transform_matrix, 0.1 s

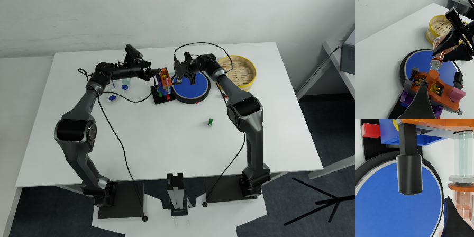R 519 -59 145, 50 35 -79, 80 16 57, 20. L 464 80 241, 47 -75 -47, -81 -58 12, 55. Camera -144 -4 924, 46 -1 -89, -6 -100 -1
right matrix: -0.327 0.803 0.498 0.519 0.922 0.157 0.353 -0.059 0.205 0.575 -0.792 0.145; gripper: 0.020
left matrix: 0.364 -0.805 0.468 0.464 -0.319 -0.579 -0.750 0.080 0.875 0.124 -0.468 0.241; gripper: 0.055

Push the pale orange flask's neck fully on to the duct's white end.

right matrix: -0.327 0.809 0.489 0.515 0.922 0.161 0.351 -0.052 0.206 0.566 -0.799 0.143; gripper: 0.005
